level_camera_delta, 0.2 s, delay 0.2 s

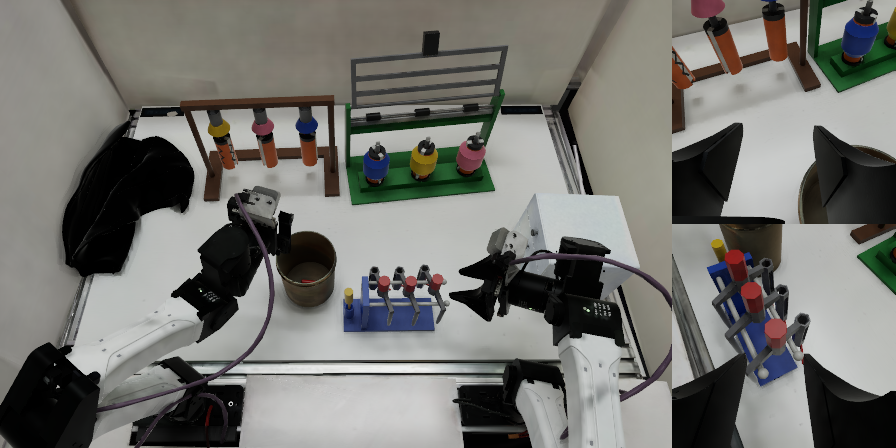R 205 765 347, -85 29 44, 45 -2 89, 46. L -131 761 495, 29 12 95, 95 8 -30, 61. Camera 954, -1 85 52, 100 2 0

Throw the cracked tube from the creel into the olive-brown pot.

R499499499500500501499 L457497550507479497506
